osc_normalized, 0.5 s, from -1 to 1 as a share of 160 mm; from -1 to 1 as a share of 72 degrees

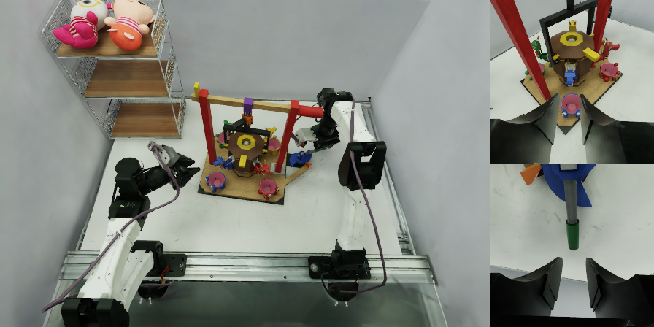R 457 -307 87, 1 -1 -100, 93 37 1, 33. L 253 176 236, 61 -79 -9, -79 -61 0, 29. Camera -160 31 953, 51 -2 -86, 1 -100 3

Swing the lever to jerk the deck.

[0.022, 0.009, -0.111, 0.006, -0.007, 0.002, 0.22, 0.000, 0.000, 0.000, 0.000, 0.000, 0.000, 0.32]
